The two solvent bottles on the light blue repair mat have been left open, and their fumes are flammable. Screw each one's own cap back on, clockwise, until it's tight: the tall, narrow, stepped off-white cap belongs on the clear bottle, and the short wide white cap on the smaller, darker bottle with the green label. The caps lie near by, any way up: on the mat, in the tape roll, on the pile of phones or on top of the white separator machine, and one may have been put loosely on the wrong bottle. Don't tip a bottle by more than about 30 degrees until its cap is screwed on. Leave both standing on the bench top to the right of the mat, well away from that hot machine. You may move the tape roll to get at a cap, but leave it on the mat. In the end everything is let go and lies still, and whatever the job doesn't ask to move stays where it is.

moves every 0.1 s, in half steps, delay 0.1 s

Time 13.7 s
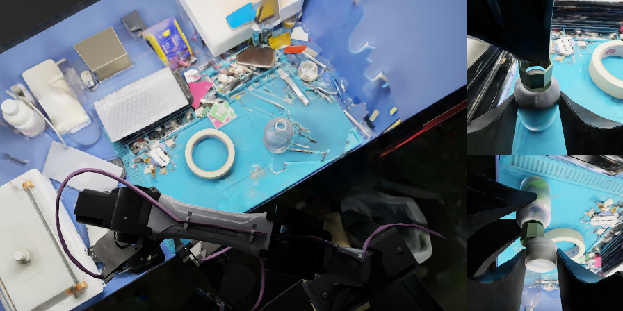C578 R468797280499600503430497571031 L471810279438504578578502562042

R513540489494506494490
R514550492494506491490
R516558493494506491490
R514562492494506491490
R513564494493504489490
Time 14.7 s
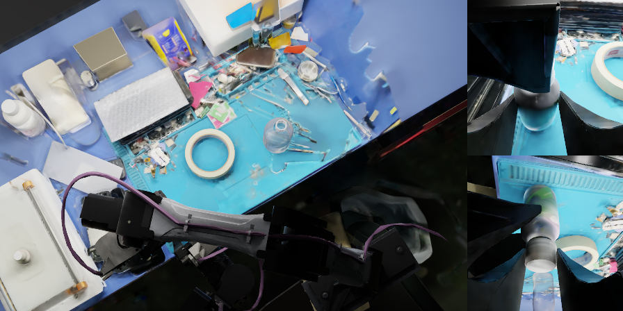C578 R469803278500600503441497581031 L470810279437504578578502563042

R501520498494600499490
R501520498494604499490
R503520499494606499490
R503520499494608499490
R503520499494608499490
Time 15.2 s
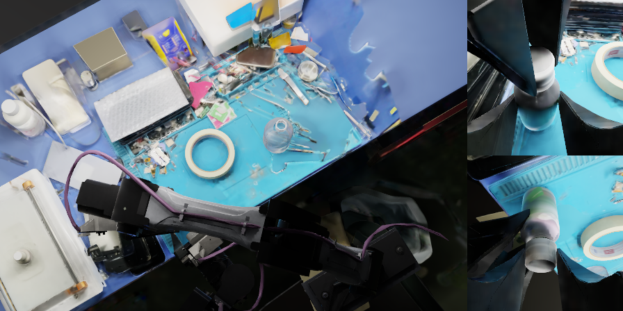C578 R469803279499600503494497600031 L470810279437504578578502563042

R503520499495610497490
R504520500495612497490
R504520500495614497490
R505520499496616495490
R505520499496616495490
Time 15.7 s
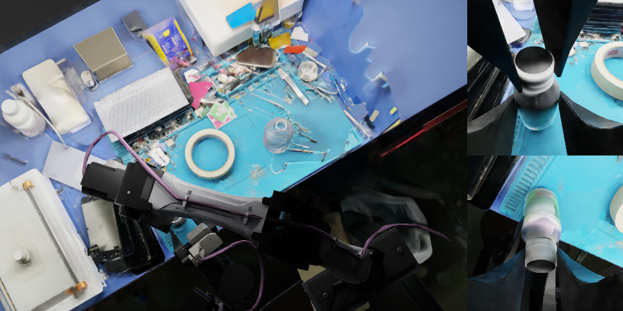C578 R469803279499600501549500587031 L470810279437504578578502563042

R505520499496618495490
R500500500500500500490
R500500500500500500490
hold
hold
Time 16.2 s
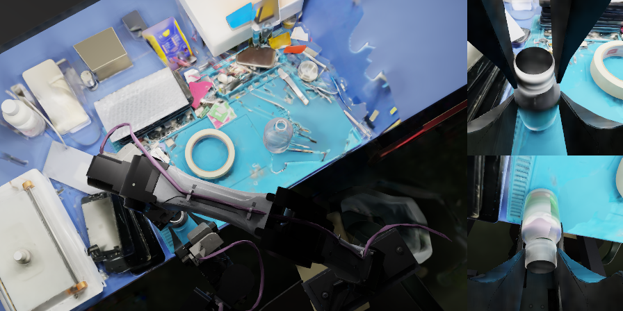C578 R470803279499600501571500571031 L470810279438504578578502562042

hold
R500500504500514500490
R500500504500524500490
R501500503500534500490
R499500502500544500490
R500500500500538500490
R500500500499536502490
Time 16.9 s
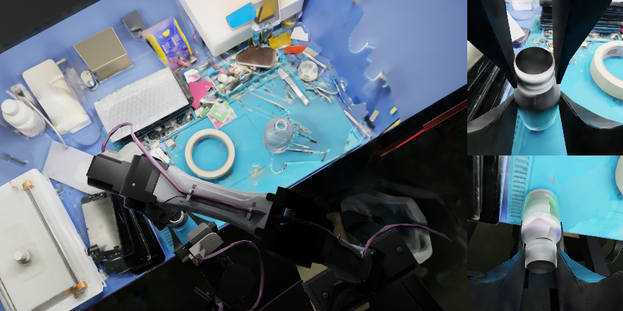C578 R470803279500600502574499567031 L470810279438504578578502562042

R500500500499534502490
R500500500499532502490
R500500500499532502490 L499500502500500500535
R500500500499530502490 L499500502500500500535
R500500500499528502490 L500500500500500500530
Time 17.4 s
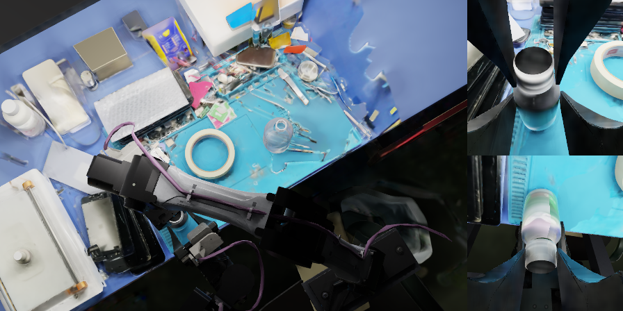C578 R470803279500600502577499564031 L470810279438504578578502562060

R502502501499518502490
R503502502499514502490
R503502502499510502490
R503502502500508500490
R503500502
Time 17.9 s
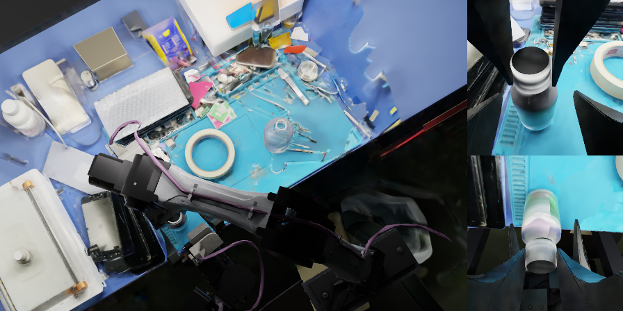C578 R470803279500600502582499557031 L470810279438504578578502562076

R503500502
R503498502498502499490 L501498498
R503496502 L505496496
R503484502498494499490 L512490484501504498500
R503474502498490499490 L517482475
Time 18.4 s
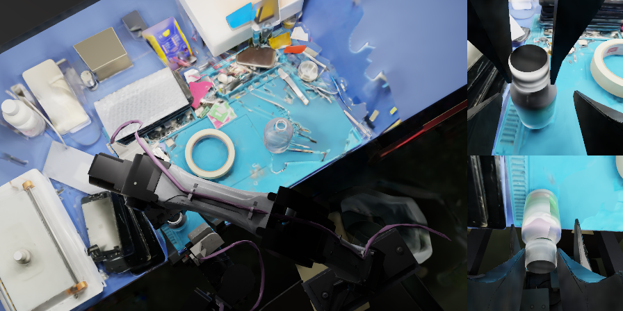C578 R470803279499600502583499556031 L471811279438504579579503562076

R502460501498486499490 L512466465500504496500
R498452503497480501490 L503458457500502493500
R501454514499478502490 L494446456503502488500
R508460521500476500490 L489442456504500481500
R522466541503476499490 L477444460505494480495
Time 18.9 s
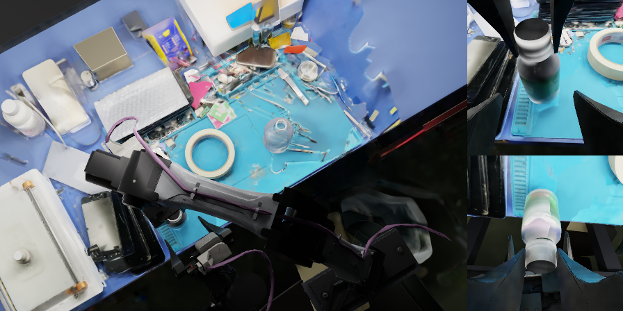C578 R470796280500600502579499562031 L473804271442510581581513557076

R530468558504476500490 L473444467508490475495
R541466571506476501490 L463444480512482472492
R546460579508476502490 L459440491514474469495
R548452578511474504490 L453438500517470468492
R549444577512472507490 L447440503517466468494
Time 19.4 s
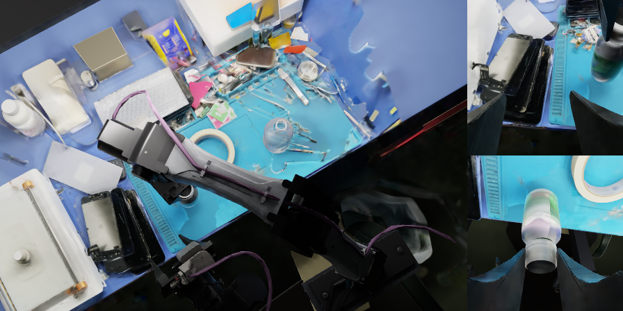C578 R477795293501600503574498568031 L464795263435519573576515564065

R550438575514472508490 L445442502516466470492
R550438575514472508490 L445444502515466472495
R552442576513472506490 L445446502514466473493
R550442575513472506490 L443448498513468475495
R549440577515472507490 L440454499512466477500
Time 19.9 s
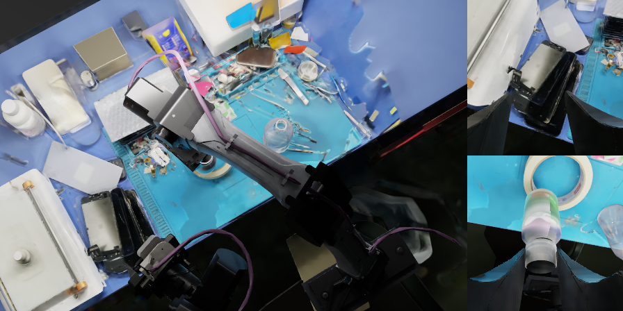C578 R486790309498600507567496574031 L452785261422528556561509579054

R548438576515472507490 L437460497508464479500
R549434574515472507490 L430474500509460482500
R548436576515472507490 L428488503508456484500
R548440576515472507490 L425498501505454484500
R549444574514472504490 L425500501505454484500
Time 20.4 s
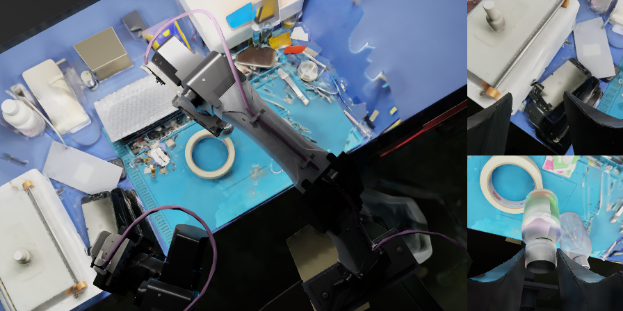C578 R495784323494599512560494580031 L438780260413535536540505592054

R548450571512472503490 L425498501508454484500
R545456572511472502490 L423498500508454486500
R547472568507472500490 L426502499507458488500
R550484565505472499490 L427504500506462490500
R556498550499472497490 L434510500504472493500
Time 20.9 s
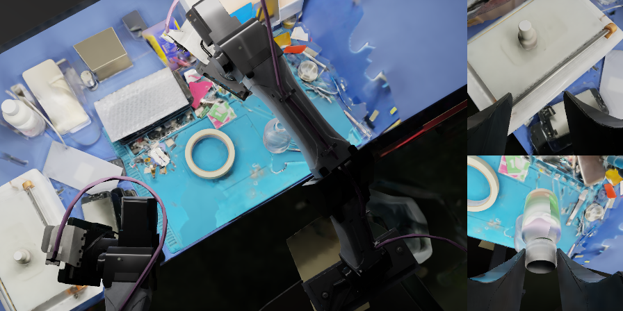C578 R506776340491597520552487585031 L421781260410544506508502600054

R561506539497470498490 L440514499503482495500
R566516530493470496490 L450516498501492498500
R572526525491470495490 L455518494
R574526521491470495490 L470522484488500500500
R574522521493470496490 L480518479487500499500
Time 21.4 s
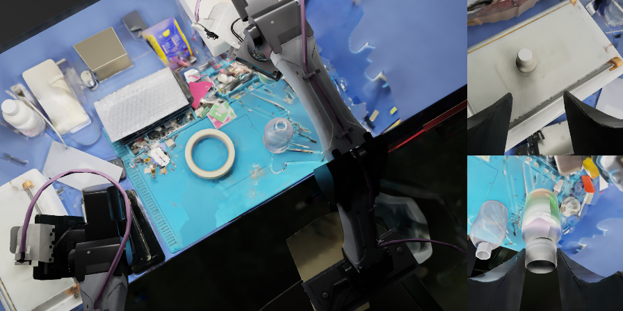C578 R521782348493599515542490590031 L412783262411545501500497600054

R572516520495470497490 L488512481488500500500
R572514520497470498490 L489508484493500500500
R572514520495470497490 L490508485
R574514521494470499490 L490508485
R573516523494470499490 L490506485
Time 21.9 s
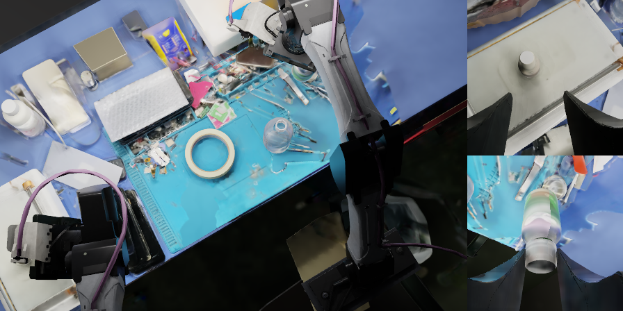C578 R536787352495599510533492594031 L411784261411546501501500600054

R571526522492470498490 L490504485
R571536522489470496490 L494502487
R570542524489470496490 L497498493
R572540525489470496490 L498496496
R573534526490470497490 L498494499
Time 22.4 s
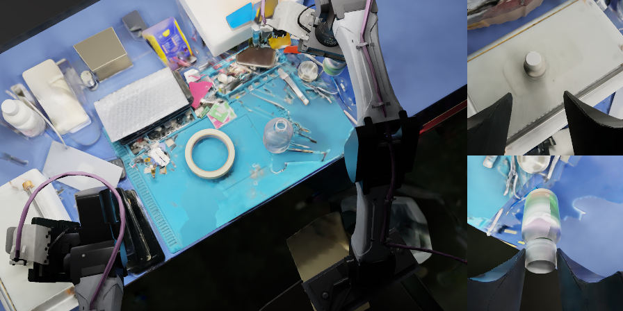C578 R554793358498600505522496598031 L411785260411546500501502600054

R547520519495476497490 L498496499
R541514520497478498490
R539508521498478496490
R542512523498480496490
R541516518498482496490
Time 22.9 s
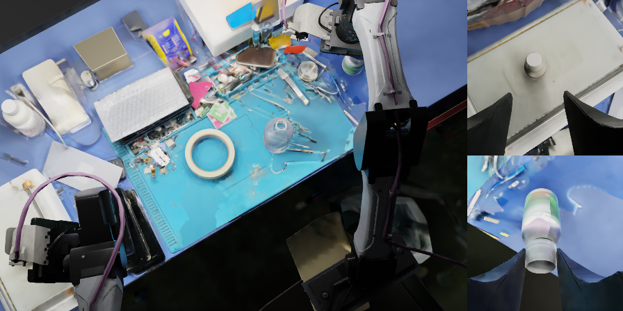C578 R563799361499600501513500599031 L410785260411546500500501600054

R531514514498484496490
R522512513499486497490
R513510510498488499490
R509512508498490499490
R507514504498492499490
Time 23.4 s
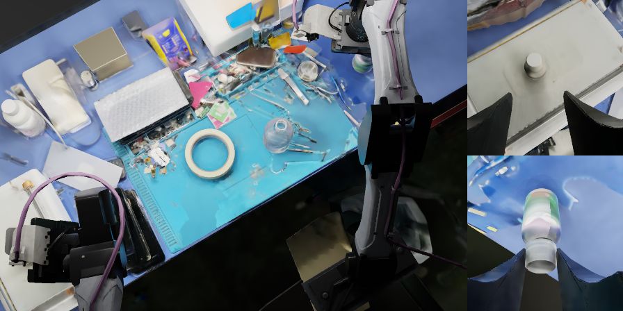C578 R567801363500600500509500600031 L410785260411546500500501600054

R505518503496492500490
R505520496494494499490
R505520496494494499490
R506520494496494500490
R504516493496494500490
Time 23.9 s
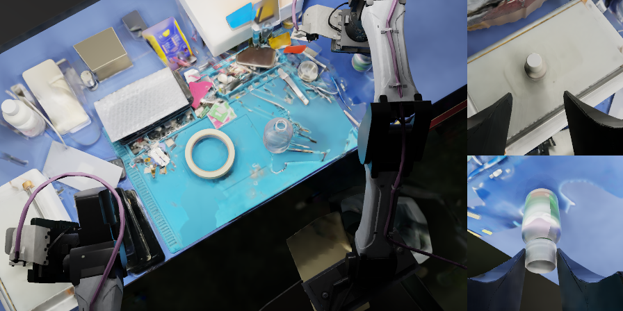C578 R567803364500600501508499600031 L410785260411545500500501600054

R504512493496494500490
R505504496496494500490
R505504496496494500490
R505504496496494500490
R505504496496494500490
R505504496496496500490
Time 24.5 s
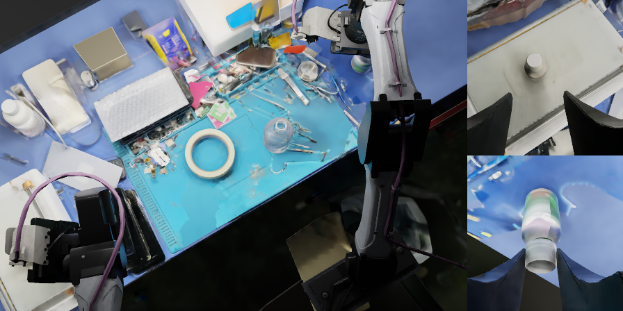C578 R567805364500600501507499600031 L410785260411545500500501600054

R504504498
R504504498
hold
hold
hold
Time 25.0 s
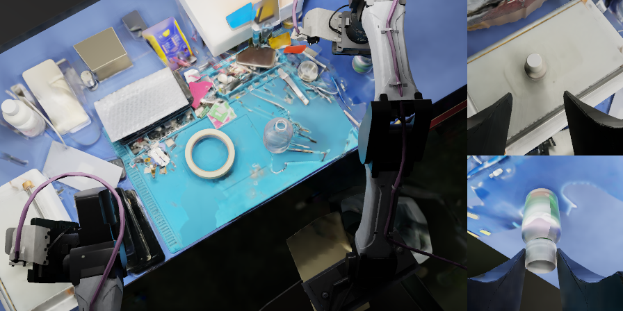C578 R568805364500600500505500600031 L410785260411545500500501600054

hold
R500502500500500500529 L491504499
R500502500500500500529 L480510498
R498502499500500500524 L464520494
R497494501 L454534486492502498500
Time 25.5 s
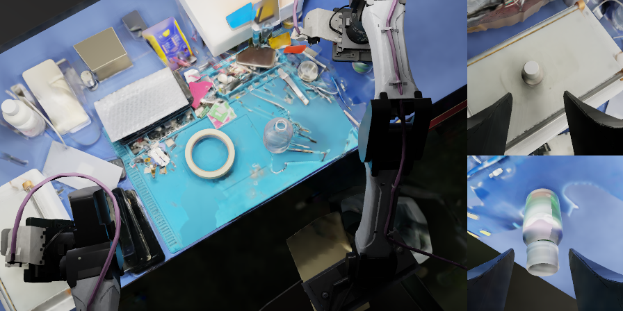C578 R569806363500600499506501600058 L407784261410544500499497600054

R496480500 L460538485487504494500
R496470500 L471538487485508493500
R496448502 L485534493485508493500
R496430511507500500500 L496530495486508492500
R496440514509500501500 L503526499490508494500
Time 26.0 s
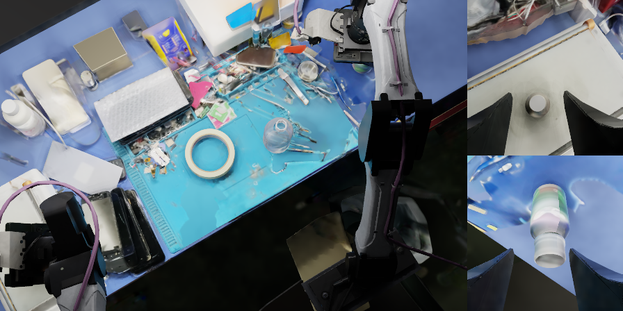C578 R569800362501600497506503600059 L399787259410543498497498600054

R497462512506500501500 L504526500492506493500
R491476504 L505526499492506493500
R487478499504500500500 L505524499494504494500
R476462490509502501491 L505524499493504496500
R464444478513502501491 L504518500495504497500
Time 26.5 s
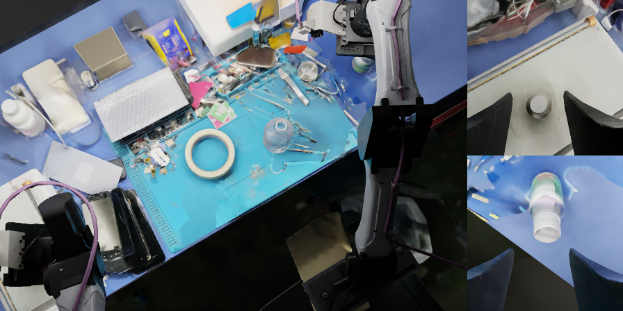C578 R569796362501600498506502600056 L399788258410544499499499600054

R453420465515504502489 L503514502495502497460
R444398466522504502494 L503510502497502498460
R445396464524506503493 L502506501498500499464
R448406459520508502500 L502504501498500499475
R460426462515508502500 L500502500500500500475
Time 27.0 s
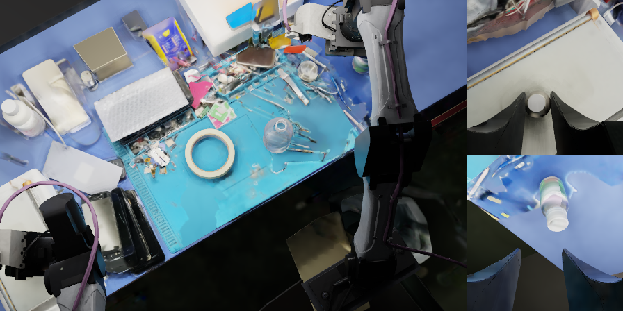C578 R560782357500600506506494600042 L399790259411545499500501600025

R468440469512508503500 L500502500500500500475
R480458476509506501500 L502492501
R485468482506506501500 L503480499
R488472486506504501500 L515468507500506500490
R488474488506502501500 L525454517502510501490
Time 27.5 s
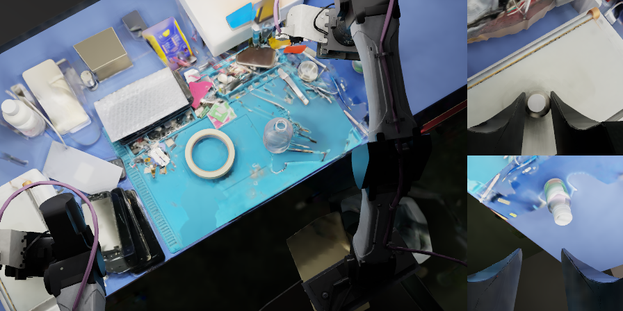C578 R557778354500600508509492599042 L400790258411546498500503600025

R490474489506502501500 L546452532506520501490
R490474489506502501500 L564454546511528502490
R491476492506502501500 L574458552512532503490
R494482494 L579466548511532502490
R498492496 L581474544508532502490
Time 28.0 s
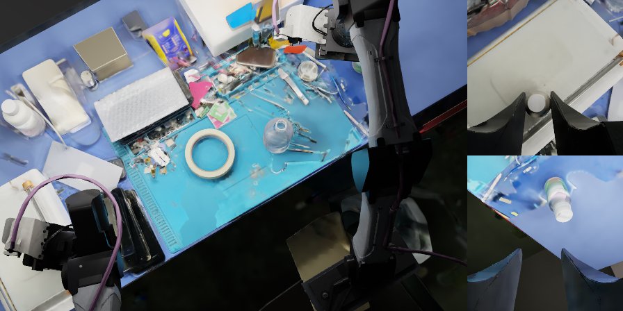C578 R556775353500599511510489599042 L410787264412547511515504599026

L581480540506532501490
L580482537506532501490
L580482537507532500490
L580482537507532500490
L579482539507532500490
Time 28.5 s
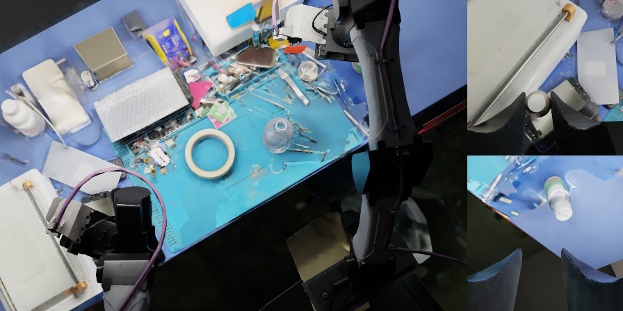C578 R556774353500599512510488599042 L427786272417547531537504593026

L582484538505532499490
L582484538504534500490
L583484541505534499490
L583486541503534499490
L583490541502534501490
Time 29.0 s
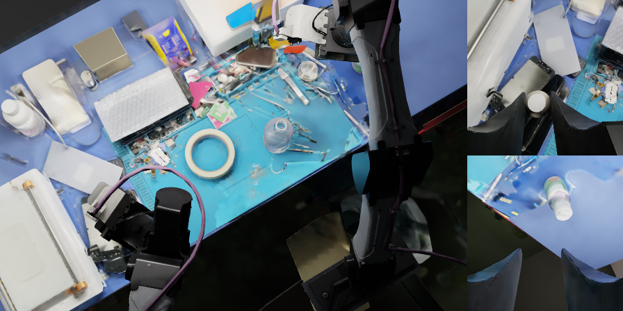C578 R556774353500599512510488599042 L445785281428546551559502581026

L585488545503534499490
L587486546503534499490
L588482548503536499490
L590476552504536498490
L591476550504536498490
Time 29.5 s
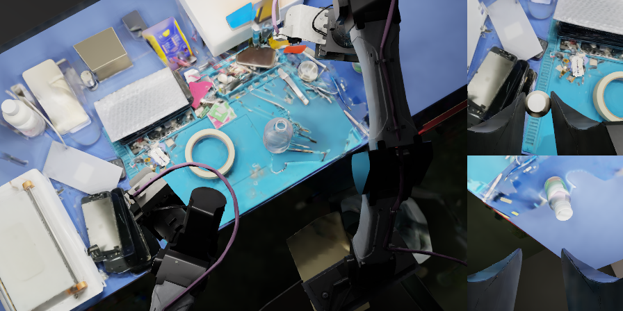C578 R556775353500599512510489599042 L461787288441547565575503566026

L593476551504536498490
L594476550504536498490
L596476551504538498490
L596476551505538499490
L597476549504538498490
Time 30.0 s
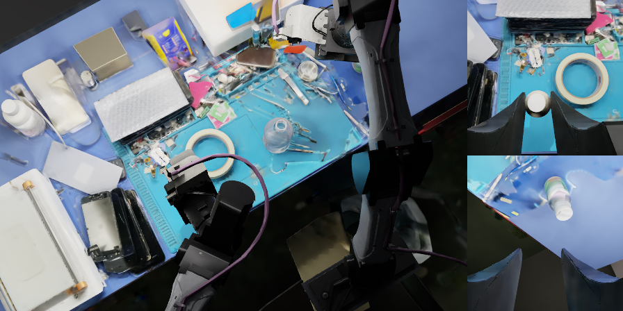C578 R556775353500599512510489599042 L478787297457547577588503547026

L598476547504538498490
L599474548505538496490
L600474547505540496490
L599476546504540498490
L593476543504536498490
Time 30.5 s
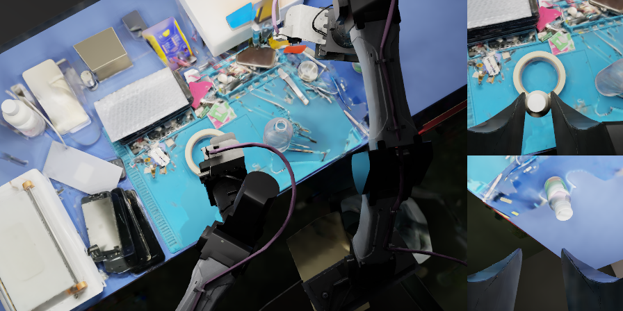C578 R556775353500599512510489599042 L494787305475548584596503527026

L575476534505530496490
L567474529505526496490
L561470527508522495490
L561470527508522495490
L555472524508520495490
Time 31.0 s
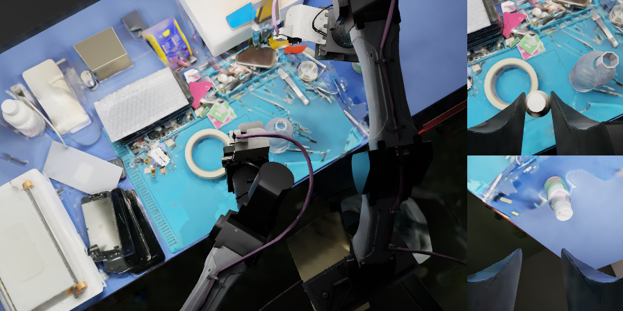C578 R556775353500599512510489599042 L504788309487549586599503513026

L549472520506516494490
L539470517506512494490
L537470516508512495490
L536472515508512495490
L537474516505512496490
